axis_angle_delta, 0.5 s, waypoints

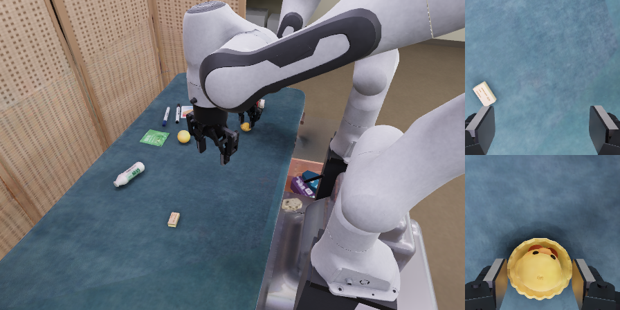R 415 -250 42, 0 0 -100, -93 37 0, 44. L 354 240 290, 0 0 -100, -95 32 0, 63. Camera 129 738 767, 25 -71 -66, -94 -34 0

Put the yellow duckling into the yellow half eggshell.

right position: 0.0 0.1 0.0; rotation: 0.12 0.57 0.81 0.1; gripper: 5.5
left position: 0.0 0.0 0.0; gripper: 6.3
